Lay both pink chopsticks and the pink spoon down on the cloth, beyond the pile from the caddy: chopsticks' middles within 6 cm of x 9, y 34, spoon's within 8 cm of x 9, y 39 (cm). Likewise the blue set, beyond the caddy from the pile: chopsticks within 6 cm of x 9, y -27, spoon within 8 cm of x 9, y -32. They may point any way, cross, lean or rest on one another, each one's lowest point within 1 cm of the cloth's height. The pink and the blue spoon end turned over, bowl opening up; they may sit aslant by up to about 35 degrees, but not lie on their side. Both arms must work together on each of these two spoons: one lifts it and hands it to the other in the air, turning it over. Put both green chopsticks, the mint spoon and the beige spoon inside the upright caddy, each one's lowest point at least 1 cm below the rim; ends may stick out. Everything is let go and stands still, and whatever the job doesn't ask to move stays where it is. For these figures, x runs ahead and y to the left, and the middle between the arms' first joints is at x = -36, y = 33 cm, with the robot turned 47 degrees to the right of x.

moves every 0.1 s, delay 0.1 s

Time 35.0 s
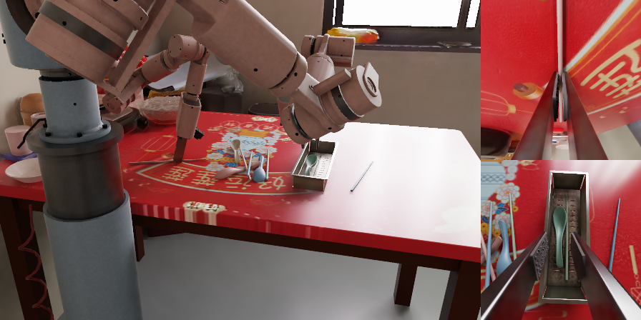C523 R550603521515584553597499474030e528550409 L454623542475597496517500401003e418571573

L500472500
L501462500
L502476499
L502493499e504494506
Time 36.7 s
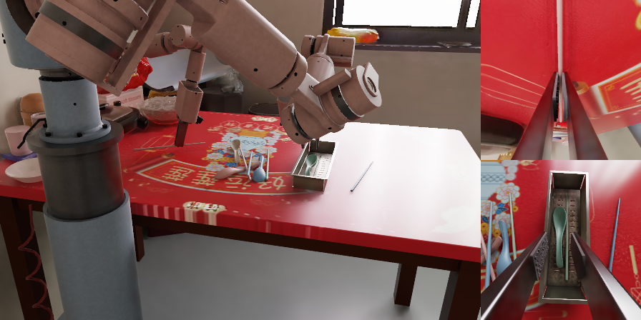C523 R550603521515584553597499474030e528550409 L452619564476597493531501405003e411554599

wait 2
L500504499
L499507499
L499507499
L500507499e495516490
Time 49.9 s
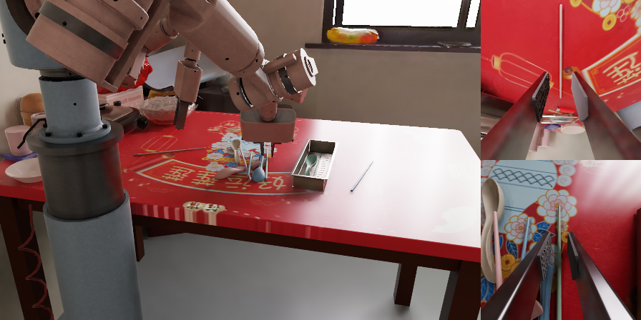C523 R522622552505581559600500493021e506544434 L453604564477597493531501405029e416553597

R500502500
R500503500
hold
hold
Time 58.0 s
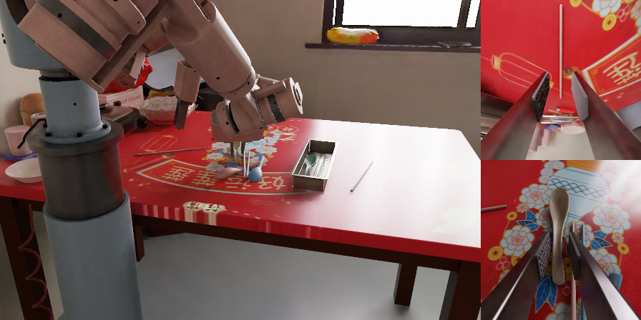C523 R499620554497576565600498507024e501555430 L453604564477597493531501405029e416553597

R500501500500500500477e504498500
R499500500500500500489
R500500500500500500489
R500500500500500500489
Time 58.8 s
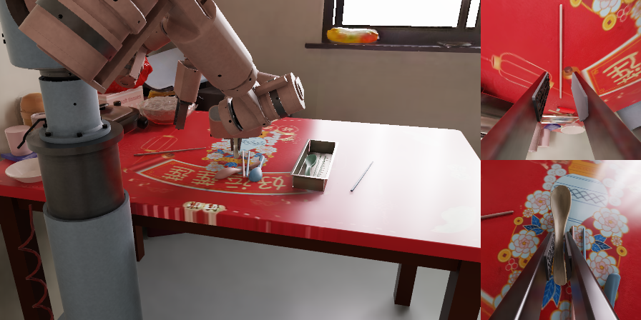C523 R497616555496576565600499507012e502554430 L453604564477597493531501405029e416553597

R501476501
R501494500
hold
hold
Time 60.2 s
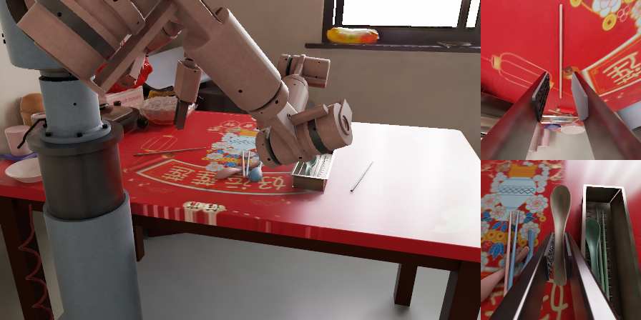C523 R538606527513576564598502479012e519561408 L453604564477597493531501405029e416553597

R537498463499508498490e510506473
R514500485e504502490
R503500496
hold
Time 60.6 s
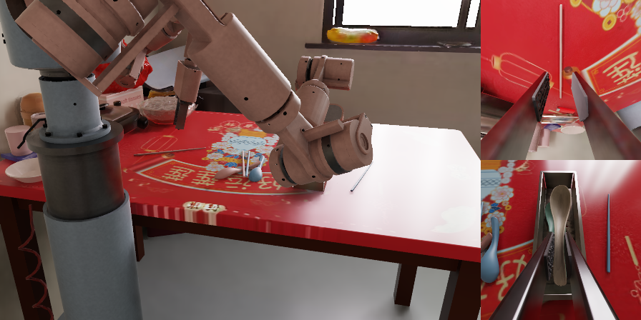C523 R551605514521577561595499469012e523564398 L453604564477597493531501405029e416553597

hold
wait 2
R499506500
R498512501
R498513500
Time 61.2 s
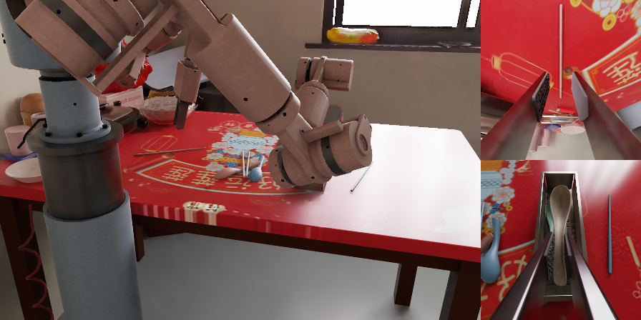C523 R551606514521576561595499469012e522564397 L453604564477597493531501405029e416553597

R498513500
R499514500
R499515500
R500510500
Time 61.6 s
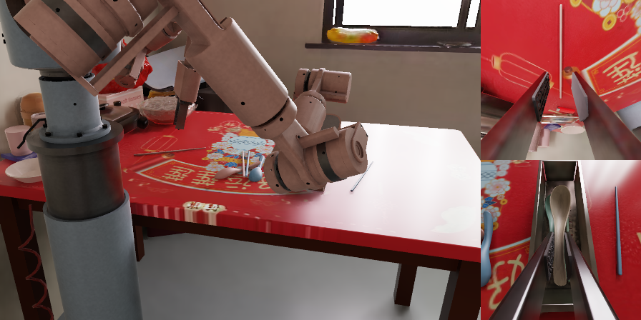C523 R551612514521576561595499469012e521566397 L453604564477597493531501405029e416553597

R500506500
R500505500
R500503500500500500514
R500501500500500500514
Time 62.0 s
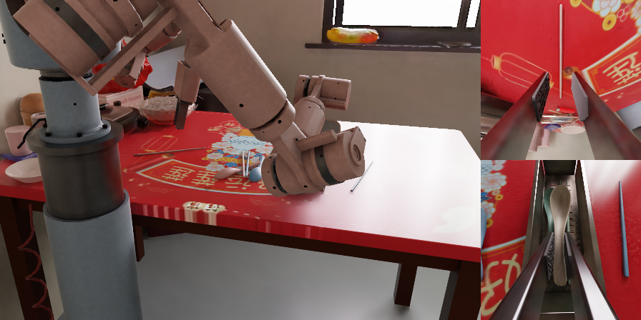C523 R551615514521576561595499469016e520567396 L453604564477597493531501405029e416553597

R500500500500500500506
hold
hold
hold
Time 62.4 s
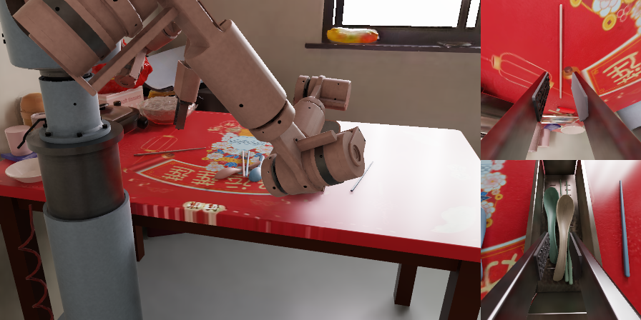C523 R551615514521576561595500469025e520567396 L453604564477597493531501405029e416553597

R500493500
R500485500
R500472500500500500505
R500462500500500500505
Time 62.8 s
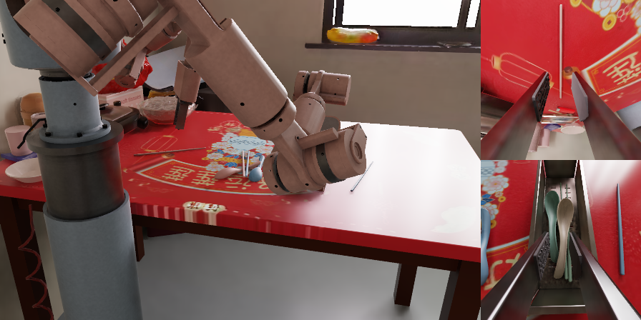C523 R550611514521577561595499469027e521566397 L453604564477597493531501405029e416553597

R501475501
R501492501
hold
hold
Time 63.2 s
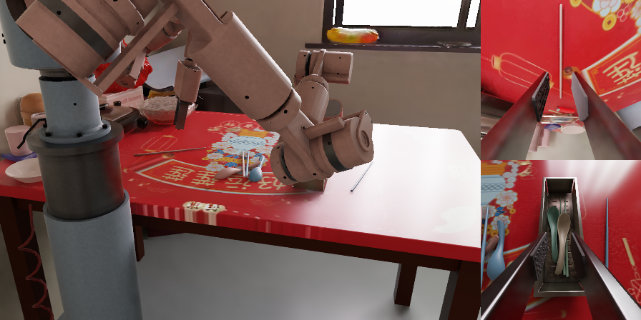C523 R551602514521576561595499469030e523563398 L453604564477597493531501405029e416553597

hold
L504501499500497499500e501500499
L517504496500489498500e505502495
L534507493501478497500e511503489
L548510490501469496500e516503484
L556513490500464495500e518504480
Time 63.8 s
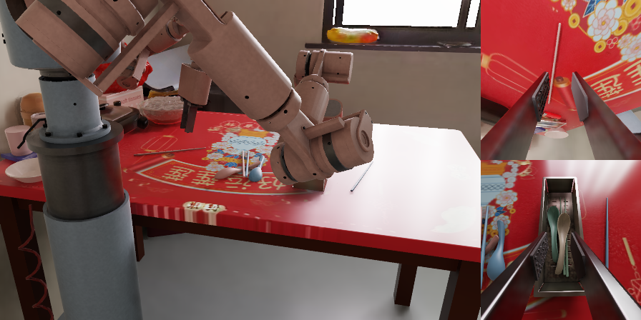C523 R551602514521576561595499469030e523563398 L462606562482598489554501416029e419554593

L560515492500461496500e520504478
L559516493500460497500e521502476
L555515494500462498500e520501475
L548515496500466499500e519501476
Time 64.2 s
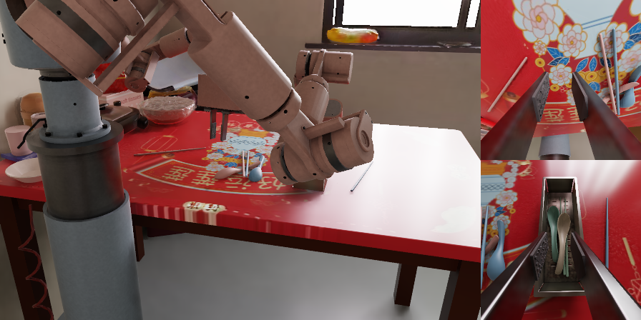C523 R551602514521576561595499469030e523563398 L487613559495598484592498461029e427556585

L538513497500471499500e515500479
L527510497500479500500e511500484
L516507498500488500500e507499490
L507502498500496500500e502500496
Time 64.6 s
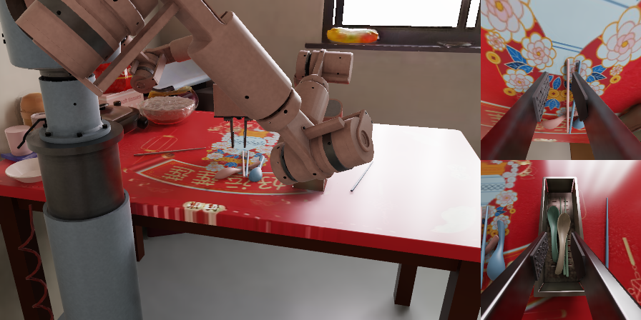C523 R551602514521576561595499469030e523563398 L501618558502599483600498499029e433556577

hold
hold
hold
hold
L501504505500499500481
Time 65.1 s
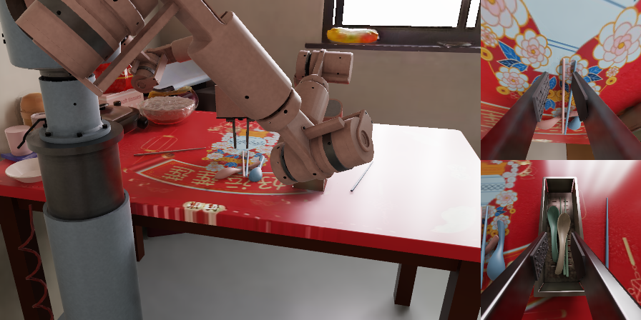C523 R551602514521576561595499469030e523563398 L502619558502599483600498501029e433555576

L502508509501499500481
L501506506501499501493
L500507502
L501509500
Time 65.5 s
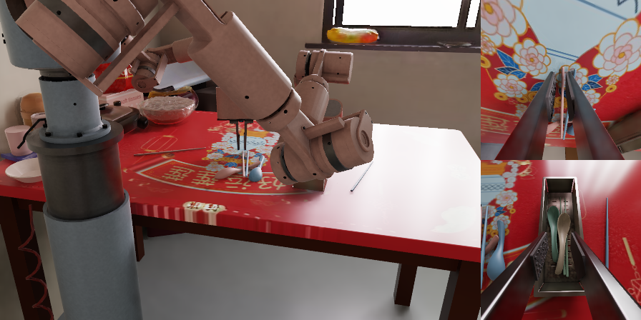C523 R551602514521576561595499469030e523563398 L503621561502599484600499503012e433555576

L500508499
L499506499
L500503500500501500488
L500501500500501500488
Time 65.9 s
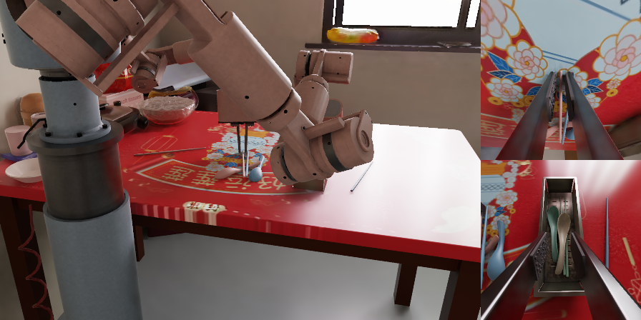C523 R551602514521576561595499469030e523563398 L503623561502599484600498503007e433556576

hold
hold
hold
L500493500
L500485500
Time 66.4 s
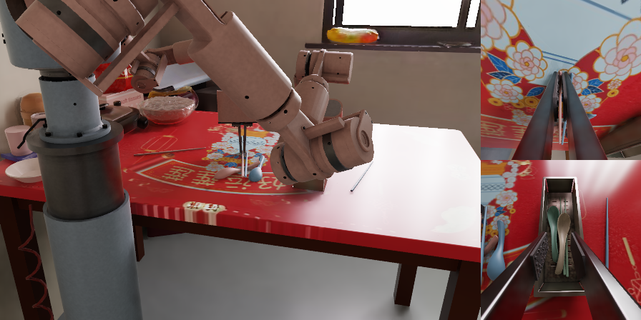C523 R551602514521576561595499469030e523563398 L503623561502599484600499502003e434555576

L500472500
L501462500
L502476500
L501493500
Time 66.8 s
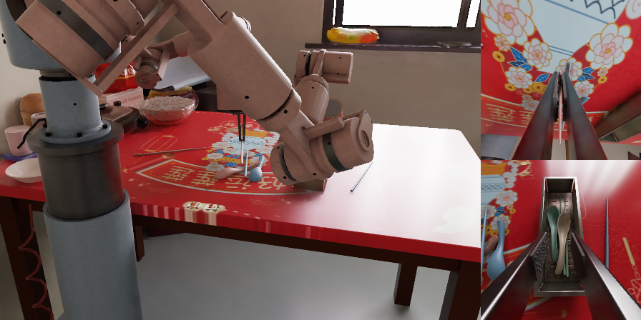C523 R551602514521576561595499469030e523563398 L503612561502599485600498502003e435552577

hold
hold
L499500501500501500497e498501501
L495501502501506499497e496502503
L491503503502513499497e493504506
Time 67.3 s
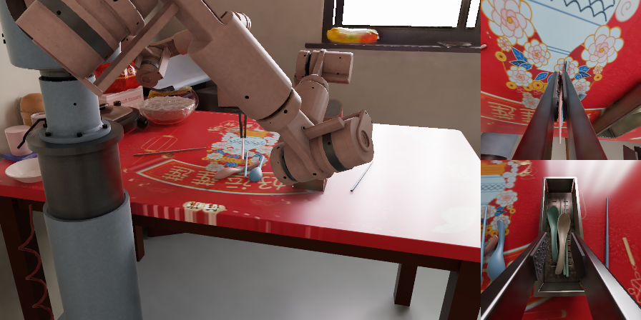C523 R551602514521576561595499469030e523563398 L503611561502599485600498500003e435552578

L486505505503518499497e491504509
L481506506503522499497e488505511
L477507507504527499497e486506512
L475507506504529500497e485506513
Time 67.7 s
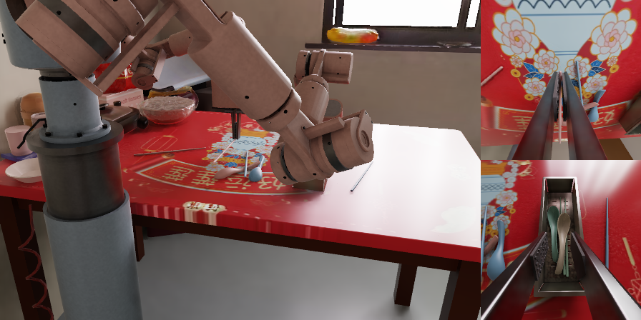C523 R551602514521576561595499469030e523563398 L497613562501599489595496469003e431553581

L472508505504530501497e485505513
L470509504503531501497e484505514
L469509503502530502497e483505513
L470508503502528502497e485504511
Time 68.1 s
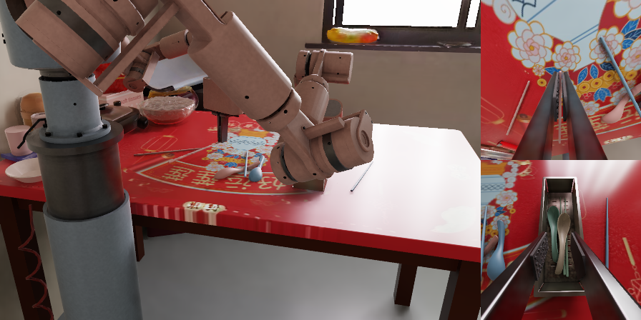C523 R551602514521576561595499469030e523563398 L485616564496600495571499429003e425555587

L473508502501526502497e486504510
L476507501501521503497e489502508
L481504501501515502497e492501506
L489502501500509501497e494501504
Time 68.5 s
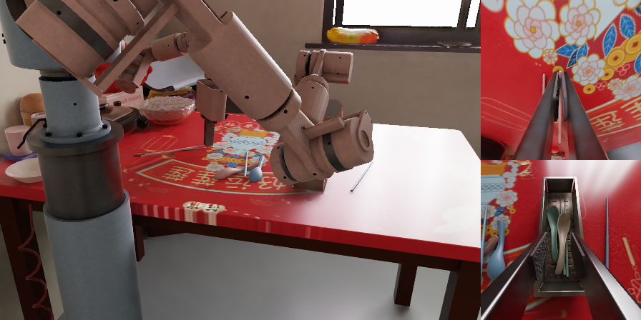C523 R551602514521576561595499469030e523563398 L475619564492600498541502409003e420557590

L495501501500503501497e498500501
hold
hold
hold
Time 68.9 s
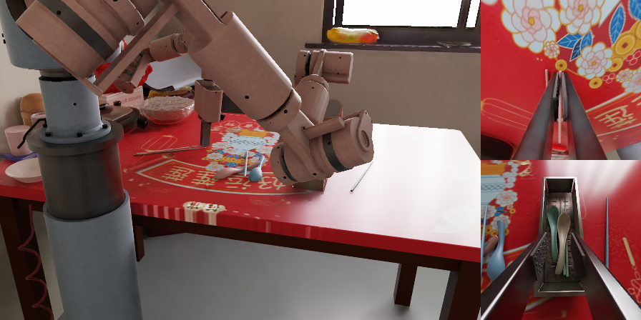C523 R551602514521576561595499469030e523563398 L473619564491600499537502407003e419557591

hold
L500504501
L501507501
L500508500
L500507500e497510492
L500506500e497511491
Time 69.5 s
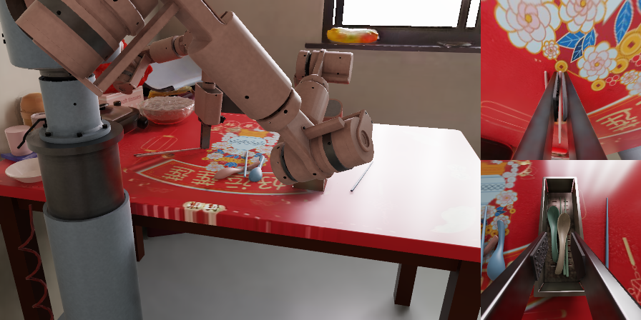C523 R551602514521576561595499469030e523563398 L473622565491600499536503407003e419558591

L500505498
L500503500500501500514
L500501500500501500512
hold
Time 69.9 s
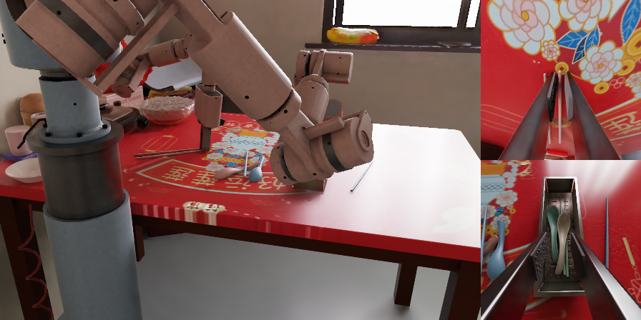C523 R551602514521576561595499469030e523563398 L473623564490600499535503407013e418560589

hold
hold
hold
L500493500
L500485500
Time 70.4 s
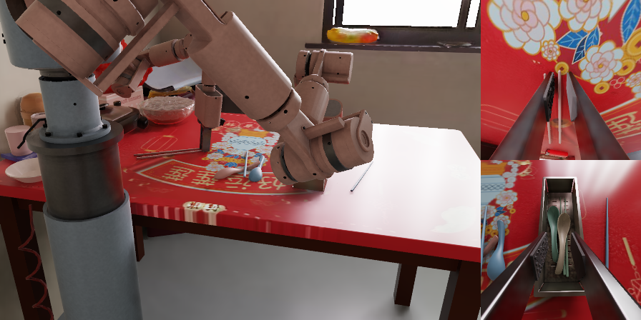C523 R551602514521576561595499469030e523563398 L472623564490600499535503406015e418560589

L501474500500500500515
L501465500500500499515e510492499
L501462500e511490499
L501463499
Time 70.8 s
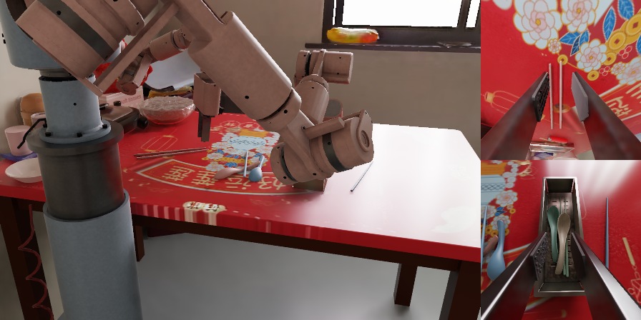C523 R551602514521576561595499469030e523563398 L472612564490600499536503407029e421558589

L502479500
L502494501
hold
hold
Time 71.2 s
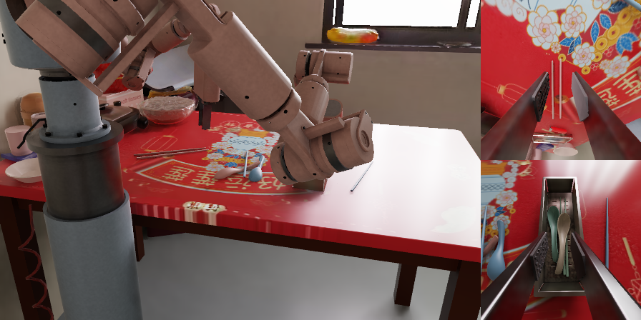C523 R551602514521576561595499469030e523563400 L473604565491600499535502407029e424554589

R488505509500498501500e495501507
R457516530498492503500e484501525
R421525550496485504500e471499544
R399524558496482504500e462496552
R402517550497483503500e462493547
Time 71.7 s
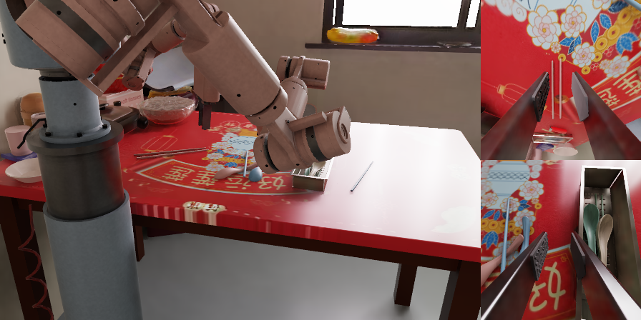C523 R528610528509580560599502483030e516563410 L473604565491600499535502407029e424554589

R431509532499488502500e473494530
R470502513500495501500e488497512
R494500502
hold
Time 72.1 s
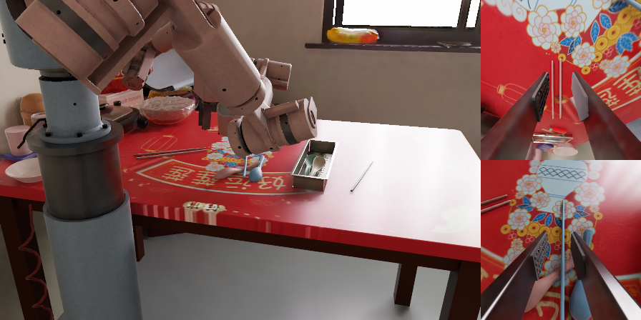C523 R505614539498581559600504497030e506561421 L473604565491600499535502407029e424554589

hold
hold
R502506500501500500488
R504511500503500501488
R503510499503500501495
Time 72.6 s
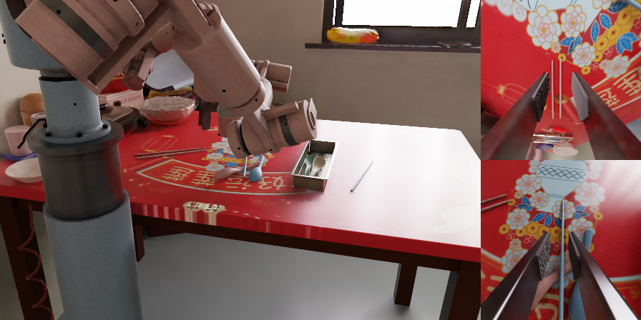C523 R505615539498580560600504497022e506562420 L473604565491600499535502407029e424554589

R502511499
R500514499
R500513499e503499499
R500509500e505497499
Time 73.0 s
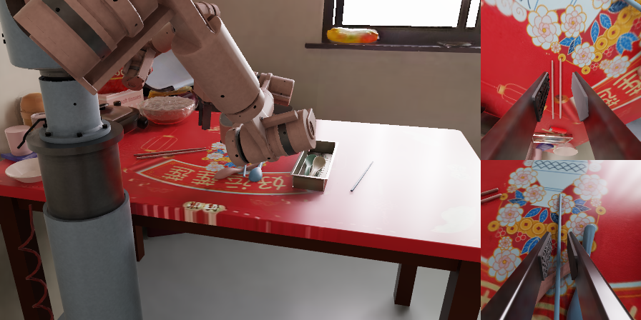C523 R506620539498579562600505497020e505564418 L473604565491600499535502407029e424554589

R501505500
R500502500500500500481
R500501500500501500481
hold
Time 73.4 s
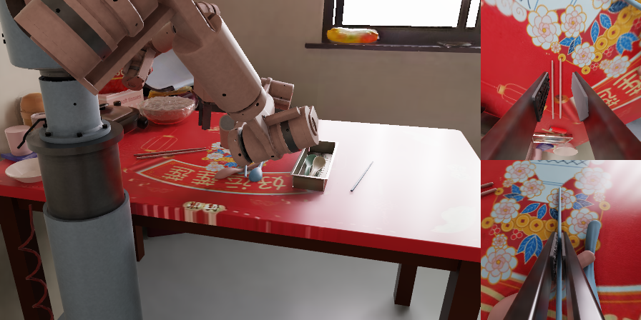C523 R506622539498579562600505497004e506564418 L473604565491600499535502407029e424554589

hold
hold
R500493500
R500485500
R500471500
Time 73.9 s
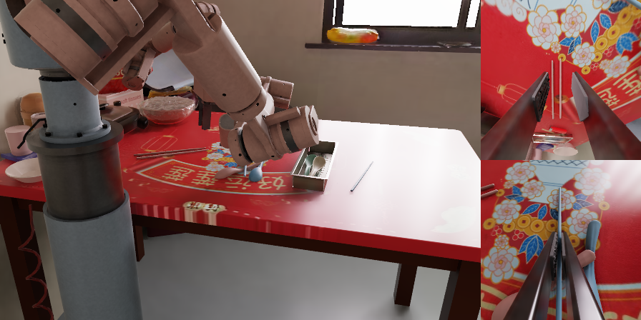C523 R506620539498579562600505497004e507563418 L473604565491600499535502407029e424554589

R500460500
R501456501e517480507
R501456501e518477508
R502455501
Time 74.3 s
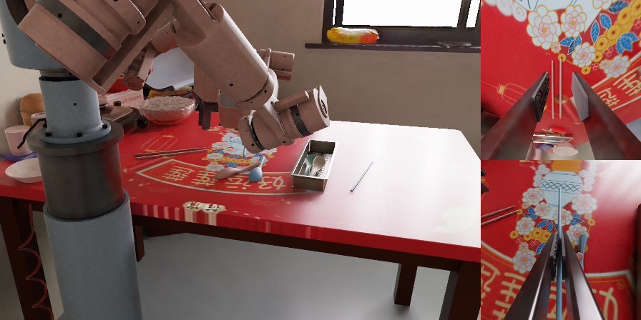C523 R506604539498579562600506496004e511558420 L473604565491600499535502407029e424554589

R502455501
R501473501
R500492501
hold
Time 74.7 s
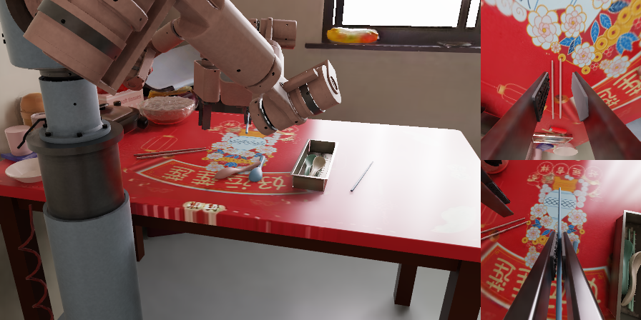C523 R507591539499579562600504496004e515551423 L473604565491600499535502407029e424554589

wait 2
R508501502e501499501
R530503507501505500497e503498500
R559507511503511499497e505497499
R584513509504514498497e507497497
